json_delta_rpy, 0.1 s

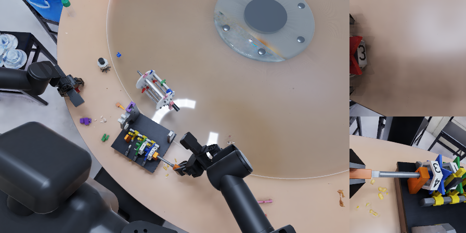R 224 -207 113, -45 47 -76, 86 1 -51, 14. L 293 462 9, 9 24 -97, -93 36 0, 83. Camera 162 -221 1010, 26 16 -95, 52 -85 0

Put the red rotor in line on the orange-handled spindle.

{"right": {"grip": 0.00}, "left": {"position": {"x": 0.3, "y": -0.4, "z": 3.7}, "grip": 0.39}}
